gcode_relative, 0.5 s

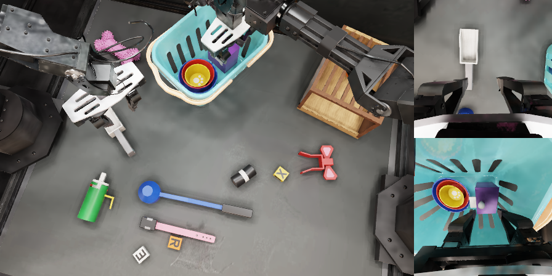R 287 14 73, 3 -1 -100, 86 -50 3, 61. L 66 208 100, 1 1 -100, 78 -63 0, 55. Camera -115 -29 700, 28 8 -96, 24 -97 -1

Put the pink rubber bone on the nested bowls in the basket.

T1 G91 G1 X-31.2 Y19.6 Z69.3 A4.8 B-2.3 C3.7 S62.3
T2 G91 G1 X74.0 Y26.3 Z52.7 A0.2 B0.0 C6.4 S56.3
